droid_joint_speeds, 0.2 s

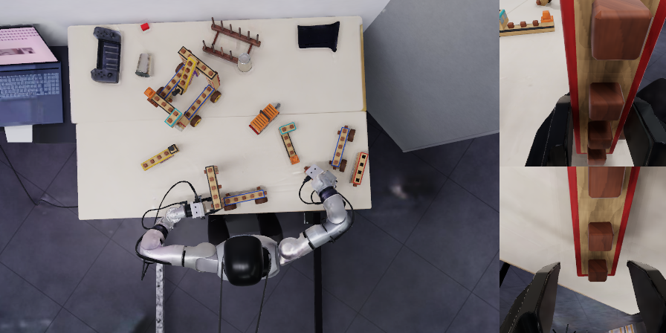R joints -92 -80 109 -1 56 64 39, 192 -331 42, -22 -17 -96, 64 -77 -1, 51. L joints -45 91 -93 -11 -54 -49 -35, 173 98 94, 12 -96 -26, -99 -12 -2, 31. Camera 240 -24 1505, 5 -1 -100, -9 -100 0

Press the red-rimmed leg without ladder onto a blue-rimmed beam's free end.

[0.29, 0.11, -0.04, 0.15, 0.13, -0.18, -0.25, 0.37, 0.00, 0.00, 0.00, 0.00, 0.00, 0.00, 0.00, 1.00]
